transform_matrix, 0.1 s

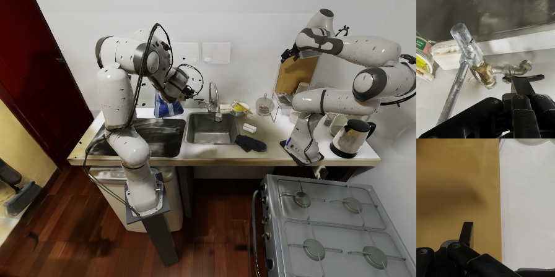R 353 -536 413, 50 -1 -86, 1 100 -1, 89. L 473 76 214, 30 -55 -78, 69 69 -22, 2. Camera -657 363 908, 69 -25 -68, -34 -94 0
right matrix: -0.863 0.006 0.505 0.353 0.002 1.000 -0.008 -0.536 -0.505 -0.006 -0.863 0.413; gripper: 0.089
left matrix: -0.657 0.693 0.297 0.473 0.477 0.687 -0.549 0.076 -0.585 -0.219 -0.781 0.214; gripper: 0.002

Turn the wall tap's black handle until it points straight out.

left matrix: -0.622 0.731 0.280 0.497 0.499 0.646 -0.578 0.042 -0.603 -0.219 -0.767 0.197; gripper: 0.001
